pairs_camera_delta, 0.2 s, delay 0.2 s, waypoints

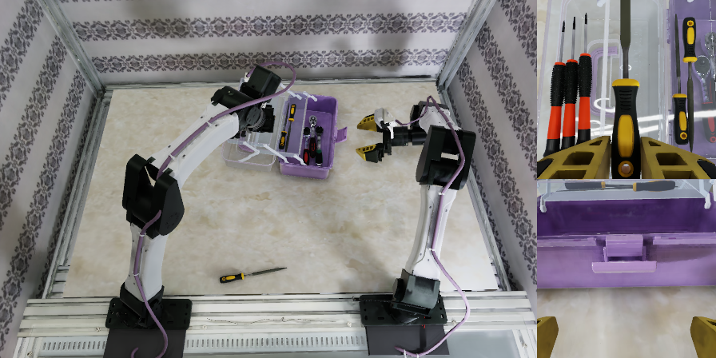R 271 -120 1112, -94 1 33, 16 -85 50, 84. L -28 -153 984, 9 -7 99, 99 12 -8, 16. Camera 965, -2 -49 -87

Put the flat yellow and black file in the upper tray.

R: position x=+0 y=+0 z=+1 rotation rx=-0.1 ry=+0.2 rz=-0.5 grip=+1 | L: position x=+1 y=-1 z=+1 rotation rx=+0.2 ry=+0.1 rz=+0.0 grip=-16
